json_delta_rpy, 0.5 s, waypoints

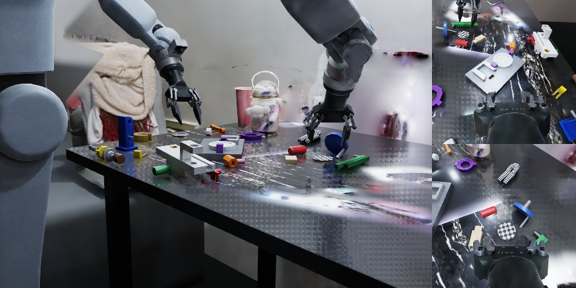R 661 -282 48, 31 40 -86, 78 -62 0, 75. L 507 80 72, -13 -66 -74, -99 9 9, 61. Camera -278 -1018 304, 61 76 -22, 78 -62 0

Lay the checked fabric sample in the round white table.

{"right": {"position": {"x": 5.5, "y": 7.2, "z": -17.4}, "rotation": {"roll": 0.0, "pitch": -0.1, "yaw": -0.5}, "grip": 0.59}, "left": {"position": {"x": -0.1, "y": 0.1, "z": -0.2}, "grip": 0.59}}
